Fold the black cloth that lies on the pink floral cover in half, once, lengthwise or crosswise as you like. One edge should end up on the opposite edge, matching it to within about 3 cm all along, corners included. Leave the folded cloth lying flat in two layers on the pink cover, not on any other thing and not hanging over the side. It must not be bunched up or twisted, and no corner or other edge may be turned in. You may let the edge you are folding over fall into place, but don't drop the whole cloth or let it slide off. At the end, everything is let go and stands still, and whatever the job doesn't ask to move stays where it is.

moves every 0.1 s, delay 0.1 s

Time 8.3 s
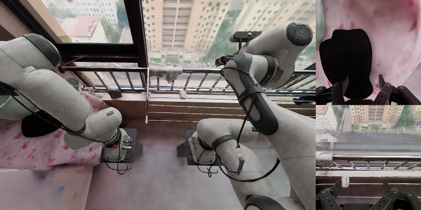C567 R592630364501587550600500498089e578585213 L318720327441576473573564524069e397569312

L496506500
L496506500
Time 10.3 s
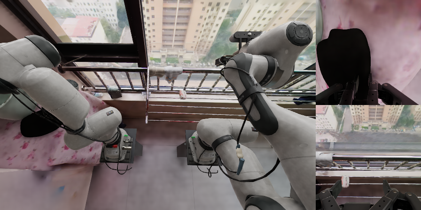C567 R592630364501587550600500498089e578585213 L315723327441576474573564524025e394571314

L501502499500500499476
L501502499500500499476
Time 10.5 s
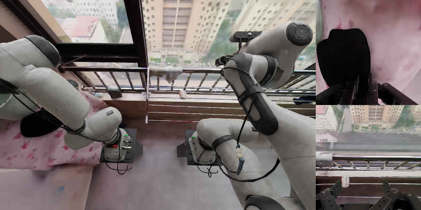C567 R592630364501587550600500498089e578585213 L315723327441576474573564524024e394571314

L501502499
L501502499
L501502499
L501502499
L501502499
L501502499
L501502499
L501502499
L501502499
L501503498
L501503498
L501503499
L501500499
L502498499500499499490
L502493498
L501489498
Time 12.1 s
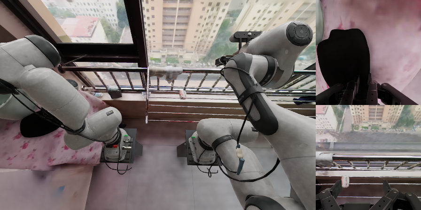C567 R592630364501587550600500498089e578585213 L315722327441576474573564524022e394571313

L504486499501499494480
L508485501503499490483
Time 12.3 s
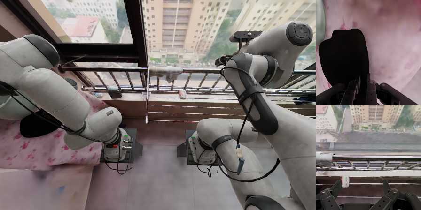C567 R592630364501587550600500498089e578585213 L316719327443578474574563525013e396568310

L506474501505498487487
L502464499506497487491
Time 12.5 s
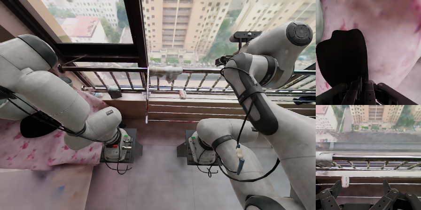C567 R592630364501587550600500498089e578585213 L317715327450583476579555528010e399565304

L497460498507496485491
L495464496508495485491
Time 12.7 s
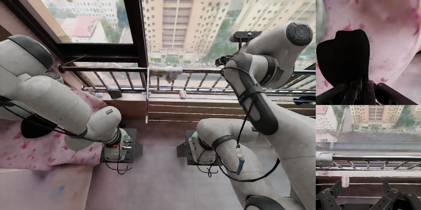C567 R592630364501587550600500498089e578585213 L316706327459589479583546533010e402562297

L498482498505497490491
L501495501501500496491
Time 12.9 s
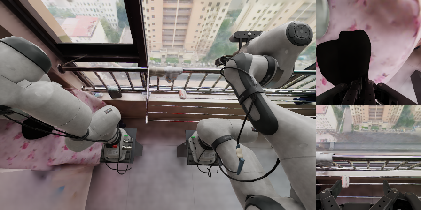C567 R592630364501587550600500498089e578585213 L315701326466592482585538537010e405560294

L503504503
L501502502
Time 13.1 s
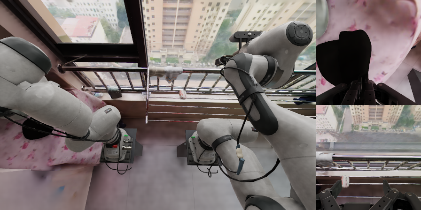C567 R592630364501587550600500498089e578585213 L316702326468593482586537537010e405560293

L498498500
hold
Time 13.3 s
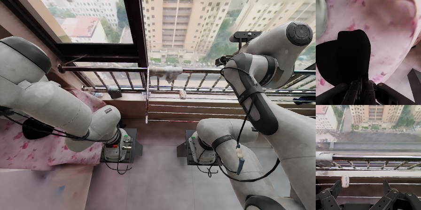C567 R592630364501587550600500498089e578585213 L316702327468593482585537537010e405560293

hold
hold
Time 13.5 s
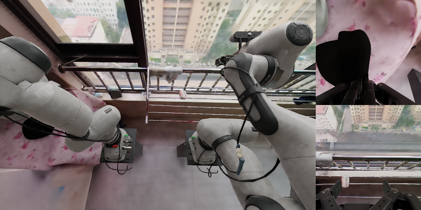C567 R592630364501587550600500498089e578585213 L315701327468593482585537537010e405560293

hold
L496487498504498494491
L491475495508496488491
